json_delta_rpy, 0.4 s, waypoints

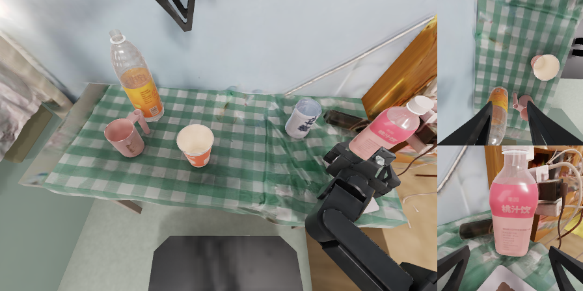R 440 -338 92, 72 -68 -12, -69 -73 1, 94. L 604 84 329, 2 -14 -99, -100 -6 -1, 41. Base. Camera 220 23 521, 50 0 -87, 0 -100 0

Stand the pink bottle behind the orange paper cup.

{"right": {"position": {"x": 12.0, "y": -12.2, "z": 7.2}, "rotation": {"roll": -0.6, "pitch": -1.2, "yaw": -2.0}}, "left": {"position": {"x": 0.1, "y": 0.2, "z": 0.0}, "rotation": {"roll": 0.0, "pitch": 0.0, "yaw": 0.1}}}
